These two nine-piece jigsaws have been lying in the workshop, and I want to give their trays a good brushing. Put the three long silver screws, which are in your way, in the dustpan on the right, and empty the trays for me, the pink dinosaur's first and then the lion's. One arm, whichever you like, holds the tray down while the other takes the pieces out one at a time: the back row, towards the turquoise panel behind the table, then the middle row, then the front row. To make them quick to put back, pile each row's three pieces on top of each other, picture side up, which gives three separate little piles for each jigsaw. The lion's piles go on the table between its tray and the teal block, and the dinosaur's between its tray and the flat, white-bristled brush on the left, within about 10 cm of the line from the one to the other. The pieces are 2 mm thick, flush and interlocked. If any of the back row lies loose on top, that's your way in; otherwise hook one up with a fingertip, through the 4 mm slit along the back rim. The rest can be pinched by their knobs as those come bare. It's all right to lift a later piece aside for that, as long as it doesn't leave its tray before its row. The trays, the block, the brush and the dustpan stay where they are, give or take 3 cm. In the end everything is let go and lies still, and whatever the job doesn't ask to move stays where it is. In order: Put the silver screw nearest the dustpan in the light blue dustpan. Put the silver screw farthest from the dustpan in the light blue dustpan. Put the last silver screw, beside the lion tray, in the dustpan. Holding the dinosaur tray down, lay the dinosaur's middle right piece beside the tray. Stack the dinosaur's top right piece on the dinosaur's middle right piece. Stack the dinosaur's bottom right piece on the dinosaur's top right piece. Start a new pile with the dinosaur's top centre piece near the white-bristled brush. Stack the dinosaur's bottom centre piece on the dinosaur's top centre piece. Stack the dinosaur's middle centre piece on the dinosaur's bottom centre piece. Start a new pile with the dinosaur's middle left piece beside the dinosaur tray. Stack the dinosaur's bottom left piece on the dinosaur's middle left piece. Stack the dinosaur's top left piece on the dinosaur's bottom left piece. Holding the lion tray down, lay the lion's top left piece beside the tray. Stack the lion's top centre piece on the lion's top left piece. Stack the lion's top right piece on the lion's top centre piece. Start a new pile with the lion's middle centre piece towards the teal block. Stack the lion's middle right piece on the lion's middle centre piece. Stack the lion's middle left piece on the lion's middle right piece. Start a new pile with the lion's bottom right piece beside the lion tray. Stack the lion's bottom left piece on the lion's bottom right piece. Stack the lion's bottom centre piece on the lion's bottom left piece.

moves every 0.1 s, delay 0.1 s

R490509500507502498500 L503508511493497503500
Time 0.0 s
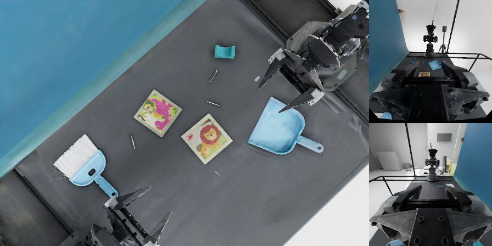C581 R550775310426501432432497574068 L487774254574501567567496426067

R480517501514505496500 L505515522487495506500
R472522503518507493494 L506518530482493507495
R470519505519507494494 L504517534482491507495
R471519506519506494493 L501518534482491507494
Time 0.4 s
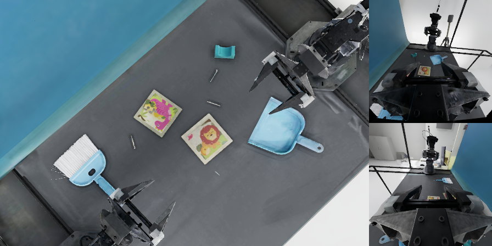C581 R543784311424520438436488576063 L489782261569521570573489432064

R471520508519506493500 L500518533482490506500
R472520509519505493495 L499520532481490505495
R472521510519504492500 L497520532482489505500
R473522513518503492495 L496520531482489505495
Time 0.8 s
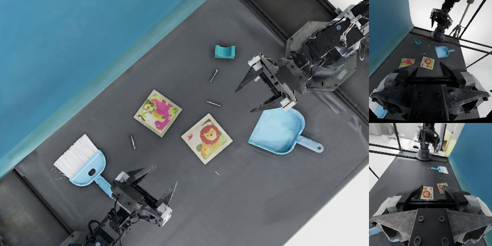C581 R535793313424540449438477575058 L489791270560541569580481443059

R474523514517503491500 L494520530483489505500
R475523516516503489494 L492521529484489505495
R476523517516503489500 L490520529484488505500
R478524519515502488495 L488522528484488505495
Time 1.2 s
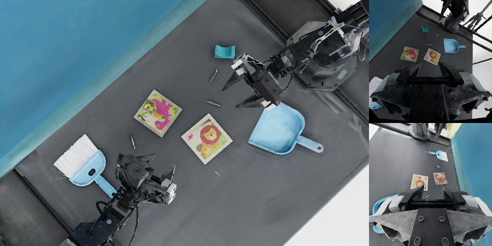C581 R527806319431563464435468569051 L487803280545563563589475461053

R480525521515501488500 L487522526484488505500
R482525522514501487494 L486523525484487505495
R483526523513501486500 L484523524484487505500
R485526523512500485495 L483522523485487505495
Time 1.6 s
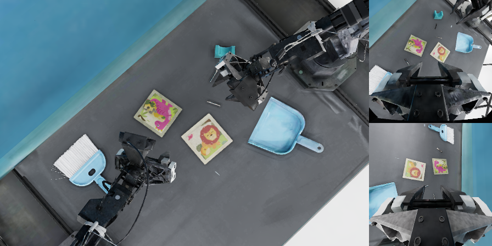C581 R522818326444580478428468562044 L482814288532579552595475479047

R486526525512500485500 L482522522485487504500
R489526525511499484495 L481522520485487504495
R491526526510498484500 L480523520485486504500
R493526527509498483494 L479523517485486504494
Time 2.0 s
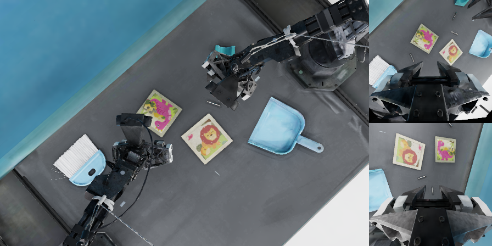C581 R520830334464593490420475555039 L476826293519591537598480499042

R495525527507498483500 L478522516485486504500
R496513518504499489500 L485511512491491503500
R497511516503500490500 L486509511493491502500
R497511515502499491500 L487509509493491502500
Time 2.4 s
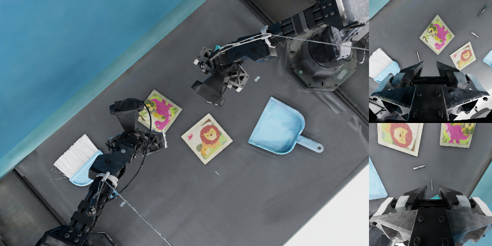C581 R520839341483598496415487551035 L471834296511597524598486514038

R498511516502499490500 L485509509492491502500
R496505512501499494500 L488503509496493502500
R496499506 L490501508497494501494
R495495503 L492500507497495501494
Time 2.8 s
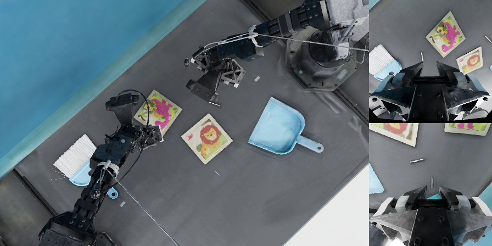C581 R521844345494600498413495549035 L467840297506599515597490522036

R494493502 L490500507497495501500
R494492502 L491498507498495501500
R494493502 L492498507498495501500
R494493502 L492498507499495501500
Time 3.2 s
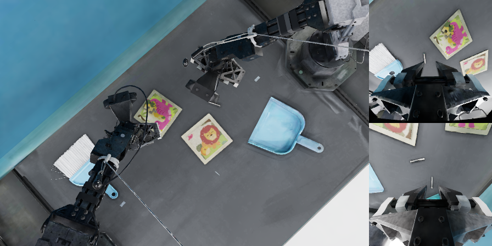C581 R521843345494600498413495549035 L465843297504600509596494526033

R495494502 L492498506499495501500
R497495500 L493497506499496500500
R498496500 L495494507500497500500
R499497500 L496492506
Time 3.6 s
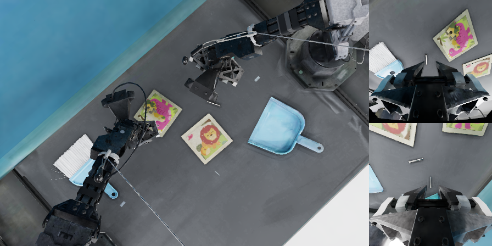C581 R520842345493600498413494549035 L463845297502600505595496530033

R499498500 L497491506
L498491506503498499500
L497491506503498499500
L497491506503498499500
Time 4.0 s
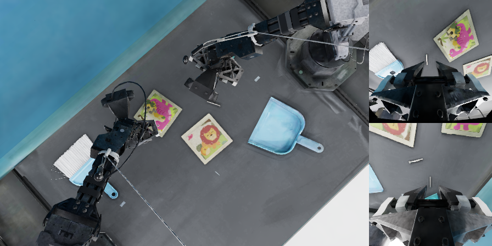C581 R520842345492600498413494549035 L463845297502600505595496530033

L499492505
L499492504
L500493503
L500495502
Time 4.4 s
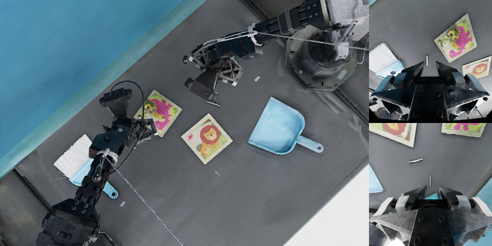C581 R520842345492600498413494549035 L463843298503600507595495531033

L500498501
hold
hold
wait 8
R501508499501501498483 L497508498498500501486
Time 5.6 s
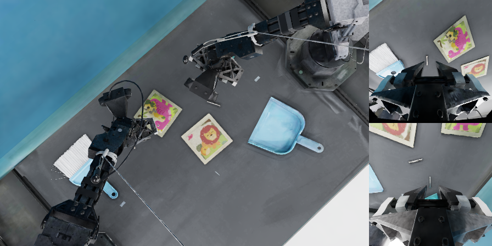C581 R520842345492600498413494549035 L463843299503600507595495531033

R501514498501502496483 L495514496497501501486
R501515498501501496491 L496514496497501501492
R502515498501500496495 L496518493495501502494
R503514498501500496495 L497521490494501502494
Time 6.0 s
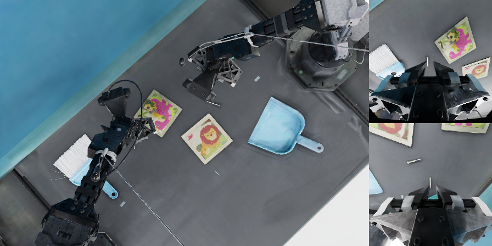C581 R520845346495600499414497551017 L462844299503600507595495532018

R504514497501500496500 L497520491494501502500
R504513497501500497500 L497518491495501502500
R504512497501500497500 L498517491495501502500
R504511497501499497500 L497516492495501502500
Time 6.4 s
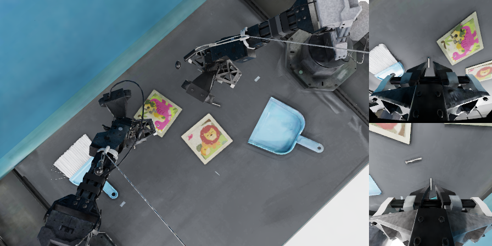C581 R521849346498600500415499552014 L461848298501600503595498532014

R504510497500499497500 L498514492495501501500
R504509498500499497500 L498513492496501501500
R504508497 L499512492496501501500
R503507498 L499511493496501501500
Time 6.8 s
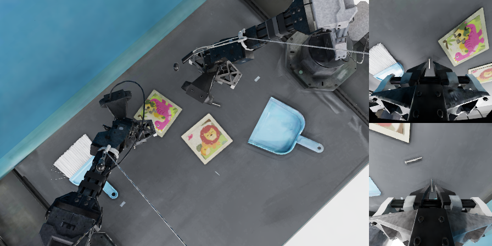C581 R521850346501600500415501552014 L461850297501600501595499532014

R502505498 L498510493496501501500
R503505498 L498508494497501501500
R504505498 L499508494
R504505498 L498508494
R504505498 L499508495
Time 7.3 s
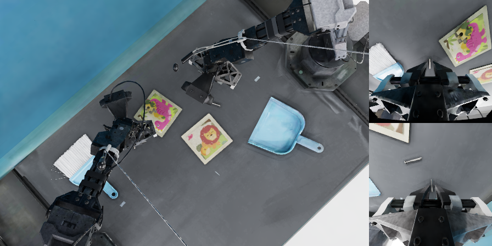C581 R521851346501600500415501552014 L461851297500600500595500532014

R503503498 L499506495
R503503498 L499505495
R503503498 L499505496
R502503498 L499505496
R503503498 L500504496
R503503498 L499505495
R503503498 L499505496
R503503498 L499505495
R503503498 L499505496
R503503498 L499505495
R503503498 L499505495
R503503498501499498486 L499505495498500501486
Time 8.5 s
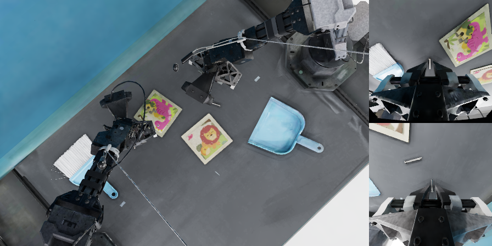C581 R521851346501600500415501552014 L461851296500600500595500531014

R503503498500500498486 L499505496498500500486
R503503499 L500505496
R503503498 L500504496
R504503499 L499505496
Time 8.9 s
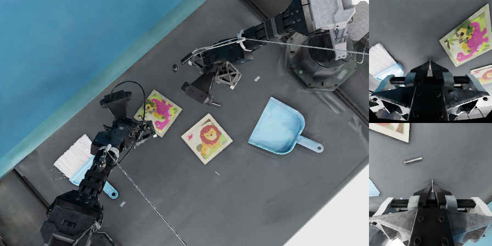C581 R521851346501600500414501552002 L461851296500600500595500531002

R504503498 L500505496
R503503498 L500504496
R504503498 L500505496
R501498498500500500499 L500500498500500500499
R499494498500500502499 L502496500501500500499
R496486497499500505499 L501488502503500499499
R492478497499500507499 L503479506506500498499
R490471498498500509499 L504471508508500498499
R491470498498500509499 L504467510509500497499
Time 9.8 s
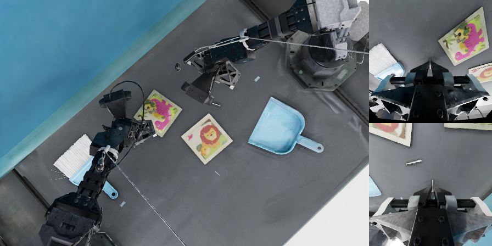C581 R519846345495600499414496551002 L461847298502600504595497531002

R494478499499500507499 L503475506506500498499
R498488500500501503499 L503486503504500499499
R500495501 L502492502
R500495500 L502493502
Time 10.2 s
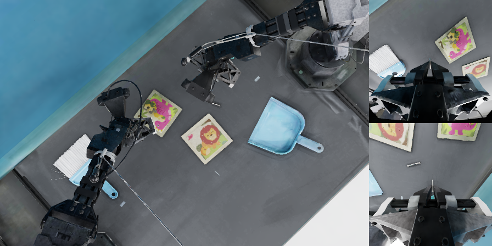C581 R517842344490600498414493551002 L461843299503600508595495531002

R500496501 L502493501
R500496500 L502493501
R500497501 L501495501
L501498499
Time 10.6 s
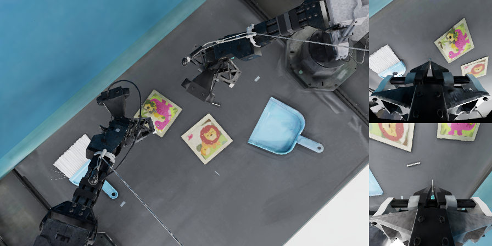C581 R517841344490599498415492551002 L461841300503600509595494531002

L501499499
hold
hold
R511493493500505500499
R522487487499511499499
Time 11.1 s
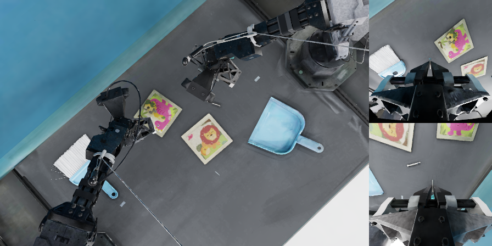C581 R518840344489599499416492554002 L461841299503599510595494531002

R531487480499514498499
R535490479499515498499
R529494484500512498499
R530499484500511497499
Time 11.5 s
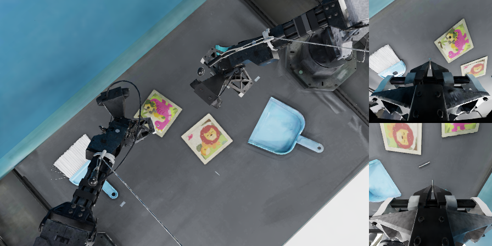C581 R529835337490600499428494569002 L461841299503599510595494531002

R533502482500513497499
R531502483500512497499
R532502482500511497499
R533502482500513497499
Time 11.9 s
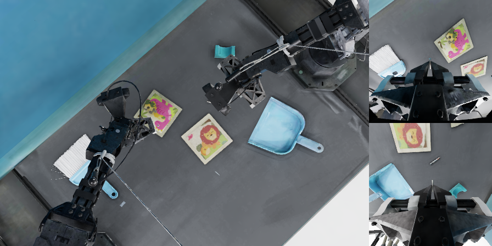C581 R539835331493600499440496580002 L462841299503599510595494531002

R530503484500511498499
R531503483500511498499
R533503482500513497499
R531504484500512497499
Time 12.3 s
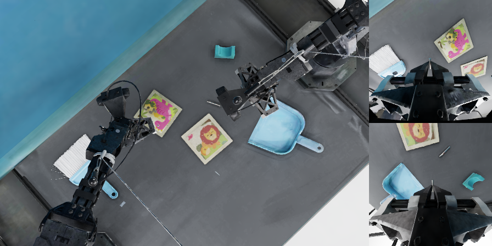C581 R550834324495600499455498590002 L462841299503599510595494531002

R532504483500512497499
R533504482501514497499
R530503483501511497499
R531507484501512497499
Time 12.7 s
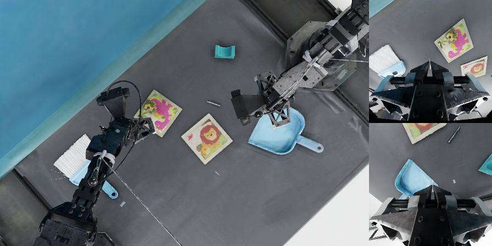C581 R561835317497600499471500596002 L462841299503599510595494531002

R533511483500516497499
R524510488500511497499
R518519491501505498499
R515528494502504498499
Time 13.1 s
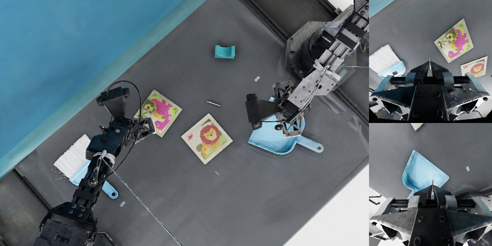C581 R569837312499600498487502599002 L462841299503599510595494531002

R512536495
R508538499
R504527503
R502515503
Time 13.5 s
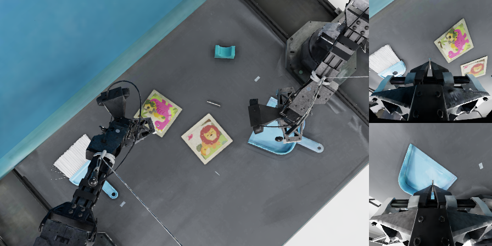C581 R572847310499600498488502599002 L462841299503599510595494531002

R502507503502499499516
R503506504502499499516
R503506504502499499512
R502505504
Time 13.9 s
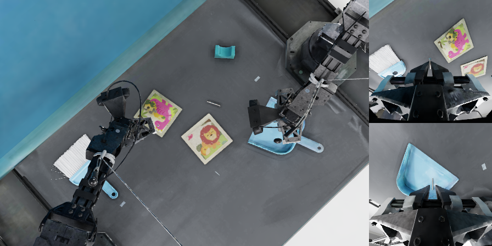C581 R572848310499600499488501599017 L462841299503599510595494531002

R502504503
R501502502
hold
hold
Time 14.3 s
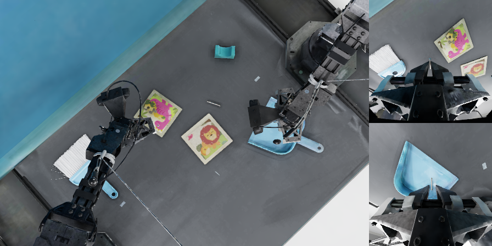C581 R572849311500600500488500599017 L462841299503599510595494531002

hold
R500487500500502500500
R499472500499505501500
R484463502498509502500
R468460501497512503500
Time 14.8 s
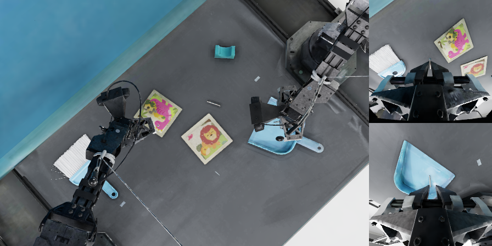C581 R573844312501600501491499600017 L462841299503599510595494531002

R456473504497513503506
R453484506497511503506
R456492505498508502500
R456495505498508502500
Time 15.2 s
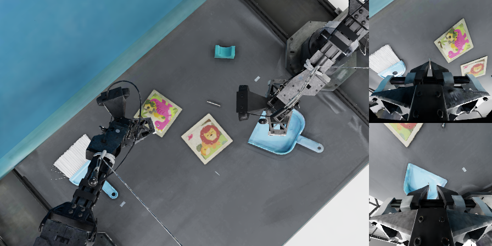C581 R559837315498600499505501600022 L462841299503599510595494531002

R455496505498508502500
R455496505498508503500
R455497506498508503505
R453497506498507503505
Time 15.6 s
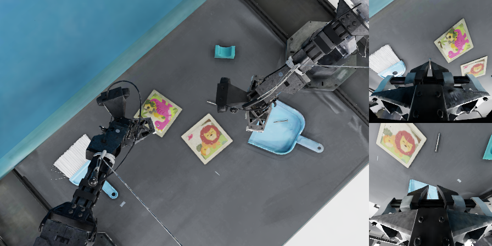C581 R546837317497600498514502599024 L462841299503599510595494531002

R454497506498507503500
R456501506498508503500
R459504505498507503500
R463504504498506503500
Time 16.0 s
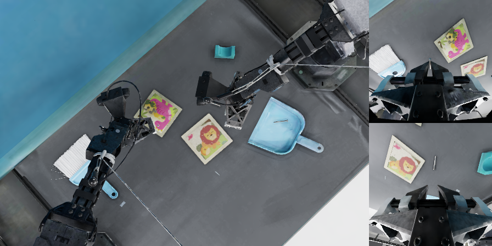C581 R533839320496600498522503597027 L462841299503599510595494531002

R468502504498505503500
R477499502498503503500
R480499501498503503500
R482499501498503502500
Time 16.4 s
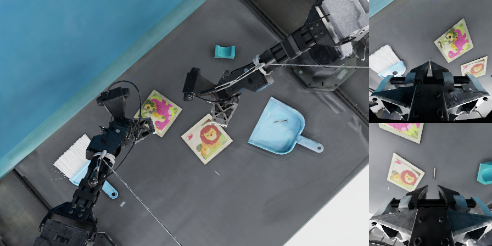C581 R526842321495600498526504597027 L462841299503599510595494531002

R481499501498503503500
R483499502499503502500
R483498501499502503500
R484498500498503503500
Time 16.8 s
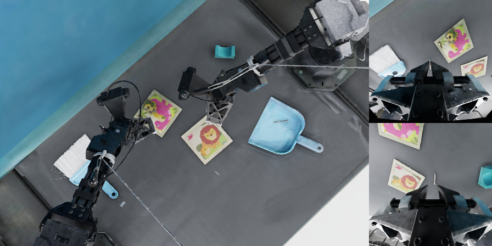C581 R523843322495600497528504596027 L462841299503599510595494531002

R484497501498503503500
R484497501498503503500
R487495501499502503500
R489495500499501503500
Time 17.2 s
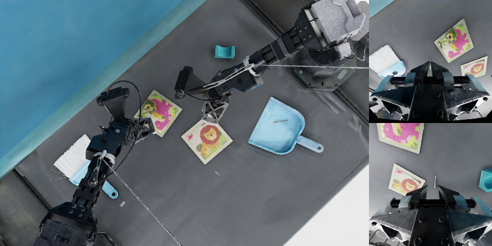C581 R521845322495600497530504595027 L462841299503599510595494531002

R491494500
R491493499498501502500
R491493500499502502500
R491493500
R494495500
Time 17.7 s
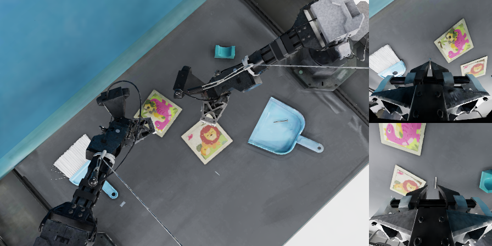C581 R519844322494600497530505595027 L462841299503599510595494531002

R496496500
R498497500
R499498500
hold
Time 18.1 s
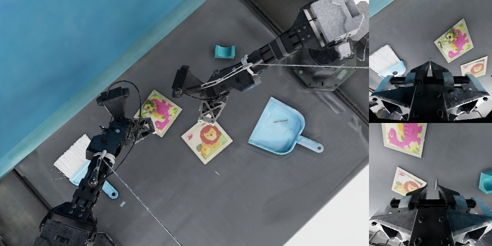C581 R518844322493600497531505595027 L462841299503599510595494531002

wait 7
R501505502500500499491 L514494501501499498499
R503511505501501497491 L527488501501498497499
R503511505501501497495 L528487501501499497499
R505514505501501496495 L533487498502500496499
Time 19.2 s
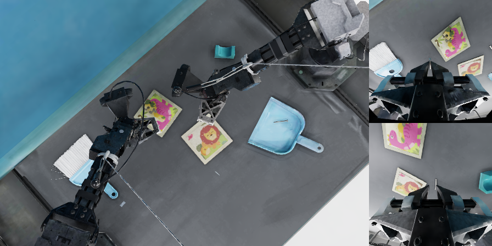C581 R518844323493600497532505595019 L468839299505599509595492532002

R506515504501501495495 L535488497502498496499
R507517504502501495500 L541488496502498495499
R506514504502500496500 L532490497502499496499
R506512503502500496500 L532493494502499496499
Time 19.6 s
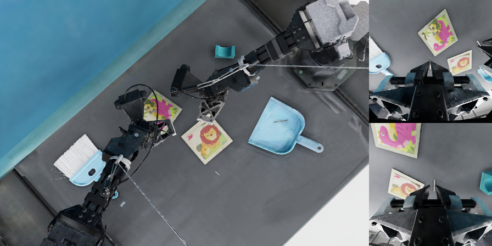C581 R519847323497600498533503594015 L479837296509599511594488533002

R505511503501500496500 L534495492502497495499
R506512503501500496500 L541496490503498495499
R504509502 L533496492503500496499
R504508502 L532496493502499496499
